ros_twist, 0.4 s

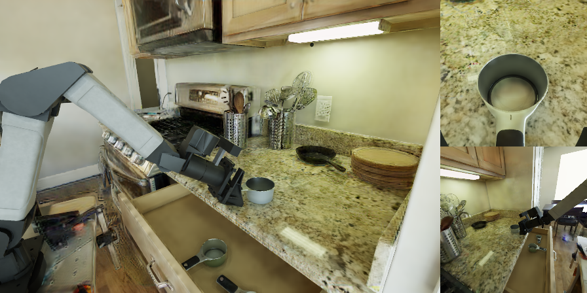R 506 -57 15, 84 -9 -54, -11 -99 0, 47. Camera 222 -498 361, 45 83 -33, 87 -48 -3

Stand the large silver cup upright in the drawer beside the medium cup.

twist: {linear: {x: 0.000, y: -0.001, z: 0.015}, angular: {x: 0.07, y: 0.60, z: 0.00}}
gripper: {position: 0.046}
